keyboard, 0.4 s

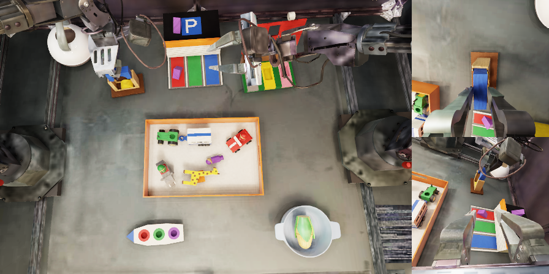R 7 557 313, -93 37 3, -12 -36 93, 33. L -245 629 323, 3 99 -14, -16 15 98, 19. Camera 725, -2 98 22, 100 2 0

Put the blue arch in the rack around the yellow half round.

L> f4 s1 i6 j1 x12
